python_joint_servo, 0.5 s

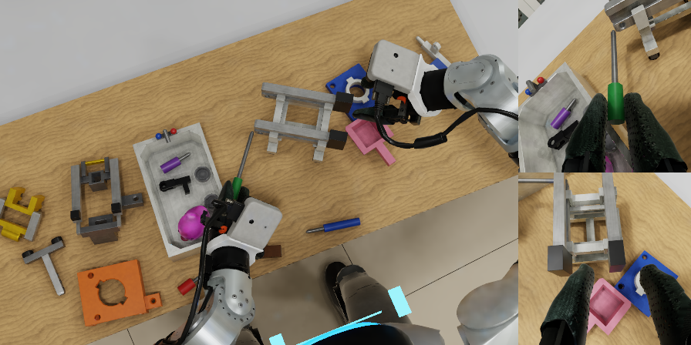R joints -32 -65 14 -6 40 55 51, 327 -176 144, 42 56 -72, 79 -62 -2, 36. L joints -24 35 -39 -52 -30 81 29, 284 32 95, 83 -33 -45, -54 -68 -50, 11. Camera 85 78 951, 24 -10 -97, -38 -92 0
right.servo_j([-0.565, -1.132, 0.242, -0.106, 0.693, 0.960, 0.883])
right.gripper.move(0.036)
left.servo_j([-0.417, 0.604, -0.679, -0.911, -0.528, 1.412, 0.505])
left.gripper.move(0.011)

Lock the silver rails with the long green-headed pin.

left.servo_j([-0.531, 0.721, -0.777, -0.852, -0.888, 1.262, 0.813])
left.gripper.move(0.000)
